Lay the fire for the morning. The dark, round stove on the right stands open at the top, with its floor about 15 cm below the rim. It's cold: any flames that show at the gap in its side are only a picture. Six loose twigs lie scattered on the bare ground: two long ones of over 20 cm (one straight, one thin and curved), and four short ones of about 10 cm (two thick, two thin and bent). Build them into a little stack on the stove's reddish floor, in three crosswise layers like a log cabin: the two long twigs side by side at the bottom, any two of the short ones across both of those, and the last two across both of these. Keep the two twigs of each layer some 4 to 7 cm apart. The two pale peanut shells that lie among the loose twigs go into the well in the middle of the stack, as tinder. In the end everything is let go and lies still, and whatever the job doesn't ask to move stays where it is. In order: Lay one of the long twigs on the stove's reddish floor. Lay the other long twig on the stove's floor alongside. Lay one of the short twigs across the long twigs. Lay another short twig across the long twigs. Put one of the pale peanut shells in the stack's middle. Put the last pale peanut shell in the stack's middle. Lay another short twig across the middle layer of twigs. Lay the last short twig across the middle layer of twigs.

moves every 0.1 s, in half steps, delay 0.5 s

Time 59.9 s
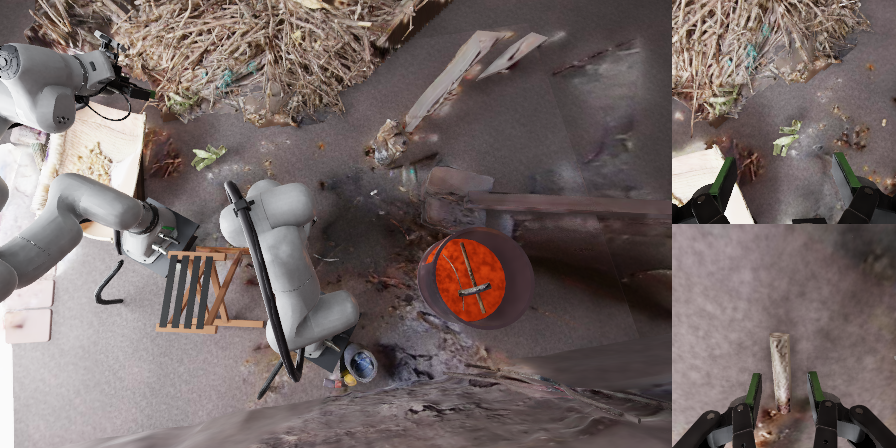C578 R454858312501600500563499423049e459690294 L354724401523587544588501452091e297682261

R496508501
R498504500
hold
R500496500
R500496500
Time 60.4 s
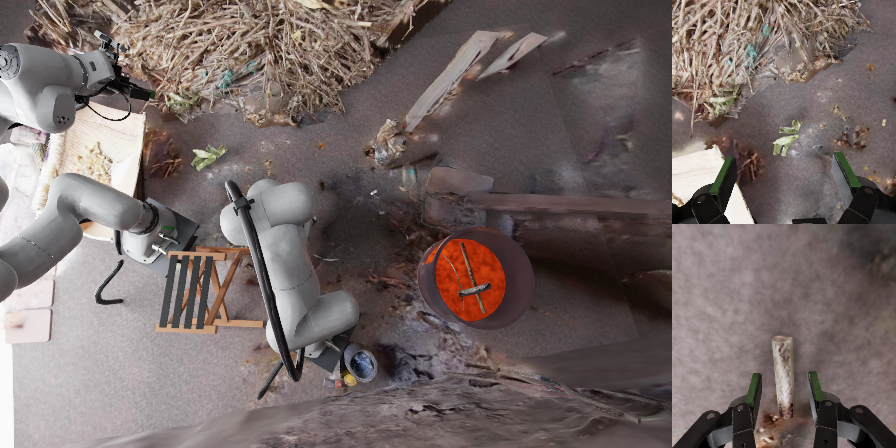C578 R453860312500600500563500423049e459692295 L354724401523587544588501452091e297682261

R500496500
R500496500
R500496500
R500496500
R500496500
R500496500
R500496500
R500496500
R502496500
R502496500
R502496500
R502496498
R502498498
R503498495
R503498495498500500460
R503498495498500500460
R501498496500500500460
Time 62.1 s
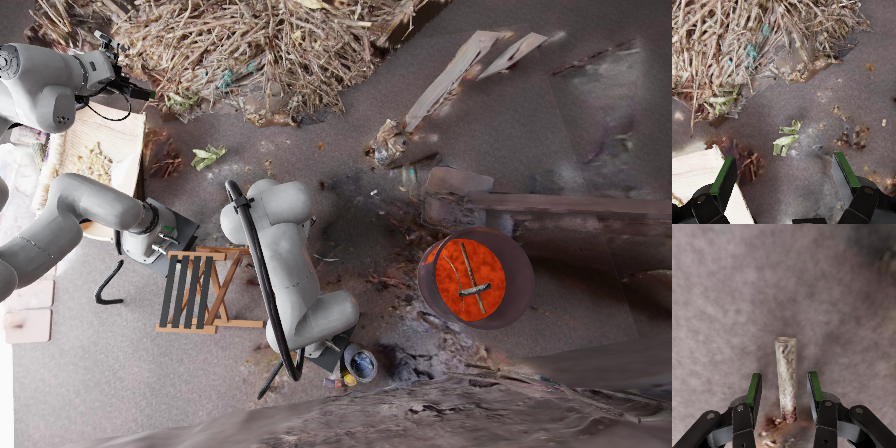C578 R453861313500600501563500422048e459693296 L354724401523587544588501452091e297682261

R500498498500500500465
R500500498500500500476
R500500500500500500483
R500500500500500500483
R500500500500500500483
hold
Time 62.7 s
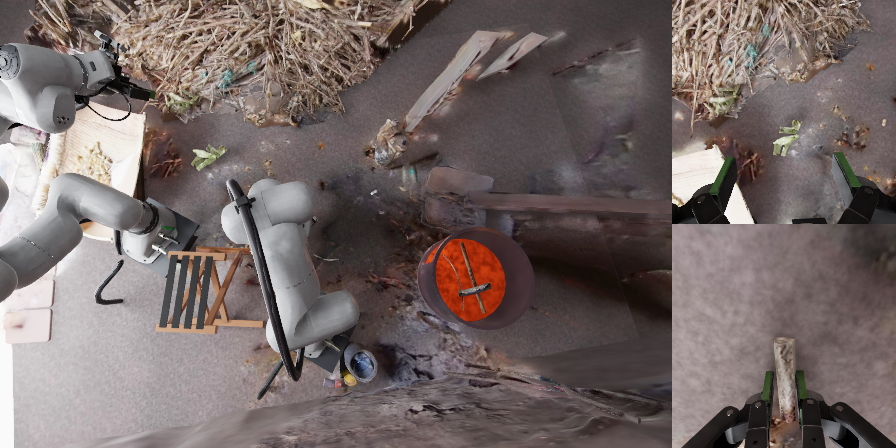C578 R453861313500600500563500422017e459692295 L354724401523587544588501452091e297682261

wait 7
R500482500
R502462500
R527428500
R553400498
R594380499
R627370498500500498490
R651370495500502498490
R660374490499502496490
R657378489501504496490
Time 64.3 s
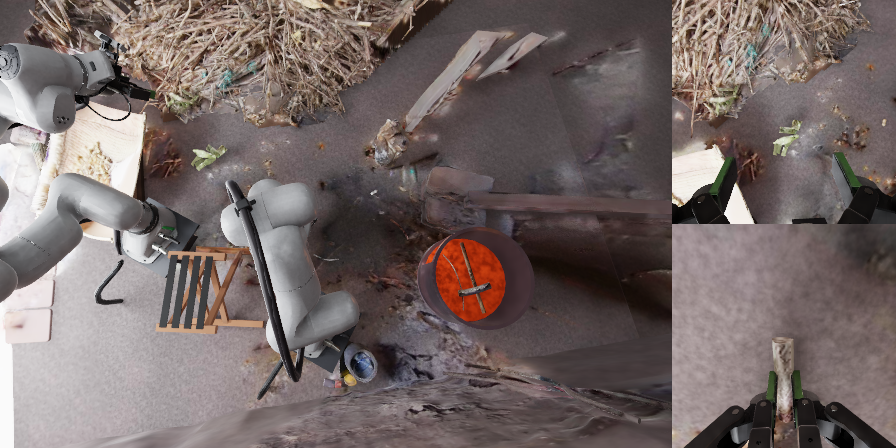C578 R455855313500600501562501421017e464686291 L354724401523587544588501452091e297682261

R653380488501506496490
R649380487503508495490
R649380487503508495490
R649380487505510495490
R648380485505512495490
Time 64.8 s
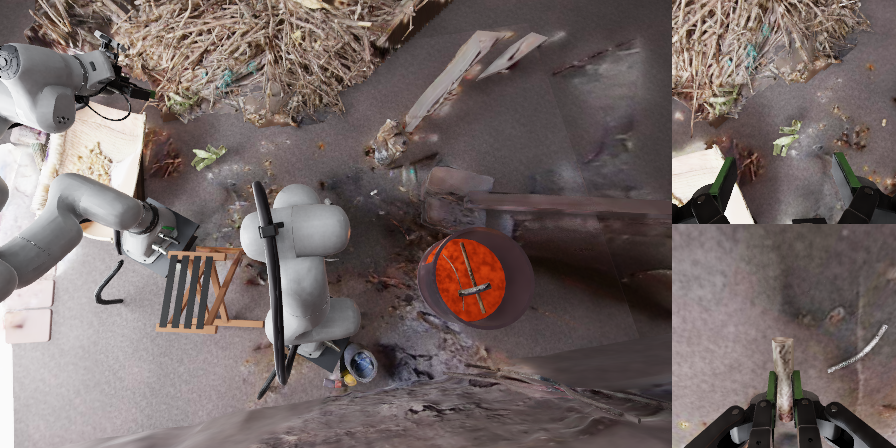C578 R481834313501600500558499419017e480668274 L354724401523587544588501452091e297682261

R648380483505514493490
R648380483505516493490
R650380482505516493490
R654380484506516490490
R658384481504516491490
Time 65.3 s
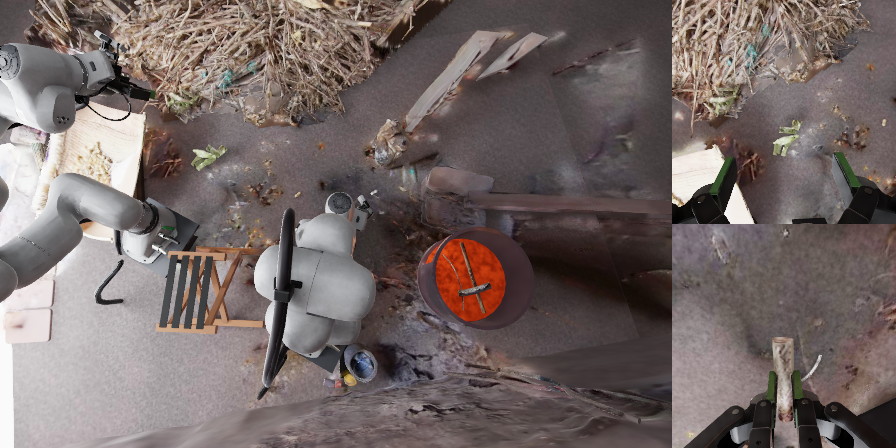C578 R510814311504600500550498413017e489657249 L354724401523587544588501452091e297682261

R659386478504516491490
R660388474502516491490
R664390471502516491490
R666396464502514491490
R669400460500512492490
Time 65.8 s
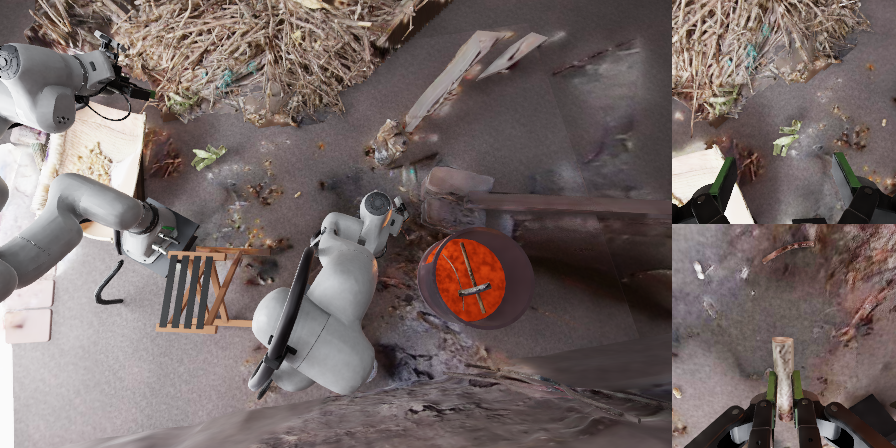C578 R537793306508600503538500407017e488655227 L354724401523587544588501452091e297682261

R672410453498508492490
R675418450496506493490
R677442441497502495490
R682464436
R678510427494500499490
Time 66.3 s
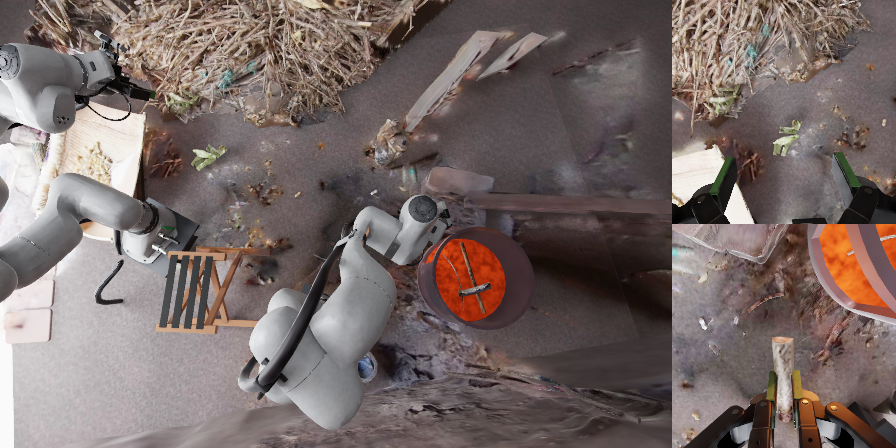C578 R565774299512599505526502403017e486655218 L354724401523587544588501452091e297682261

R673546422492498500490
R654592420489498498490
R642622423488496494490
R621650427488496492490
R608664433486496493490
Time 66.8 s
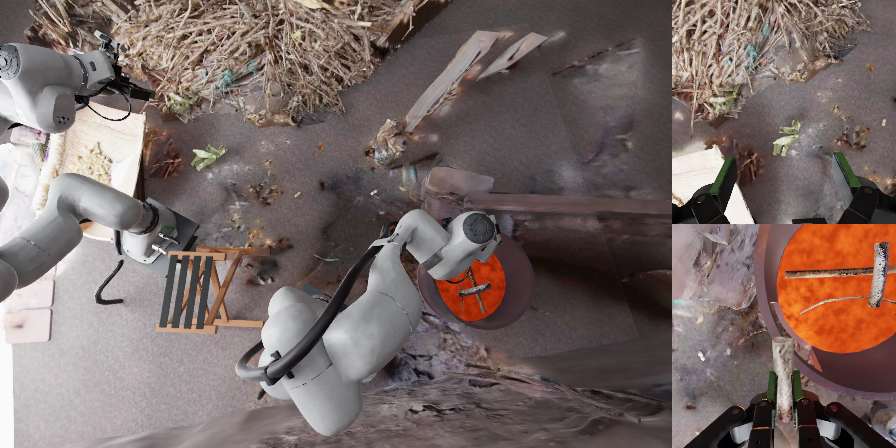C578 R593762286514599508522505403017e491656221 L354724401523587544588501452091e297682261

R587658450486496493490
R573648467486496493490
R558622485488496492490
R550600495490496492490
R547574500492496494490
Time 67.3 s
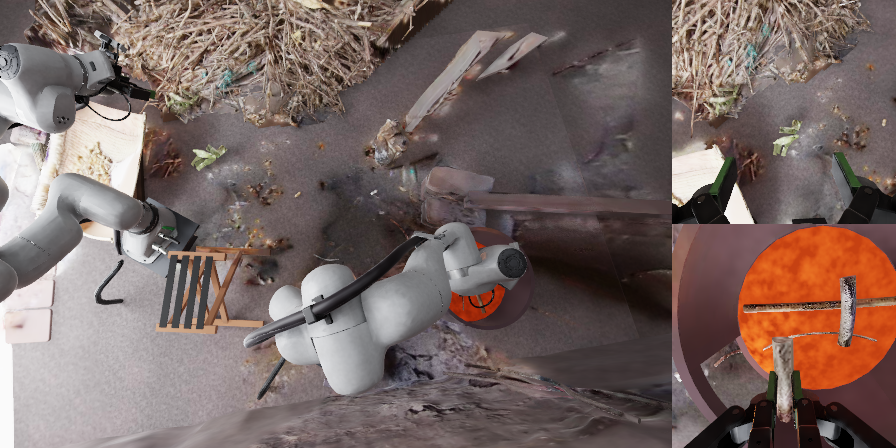C578 R611785270512599509521506402017e505659240 L354724401523587544588501452091e297682261

R543556499494496493490
R543540499494496493490
R540532497496496493490
R538522497496496493490
R536516498496496493490
